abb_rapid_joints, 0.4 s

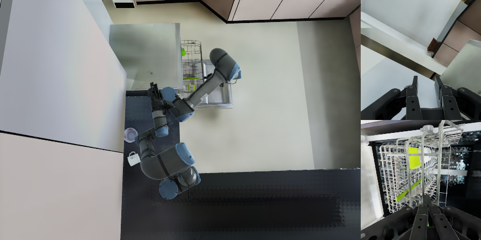R joints -231 -164 -80 -89 130 105, -313 -614 592, 94 -5 -34, 34 1 94, 0. L joints -154 -109 -128 57 73 59, 79 -330 1178, 16 -99 -1, -49 -7 -87, 32. Camera -76 141 2418, 0 -20 -98, -100 2 0
T_ROB_R: MoveAbsJ [-230.6,-164.3,-80.4,-89.1,129.7,105.1], vmax, fine, tool0;
T_ROB_R: g_MoveTo 0.2;
T_ROB_L: MoveAbsJ [-153.9,-108.9,-128.5,56.5,72.9,59.4], vmax, fine, tool0;
T_ROB_L: g_MoveTo 31.6;

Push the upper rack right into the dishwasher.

T_ROB_R: MoveAbsJ [-229.0,-163.9,-83.6,-87.9,131.3,104.7], vmax, fine, tool0;
T_ROB_L: g_MoveTo 31.9;
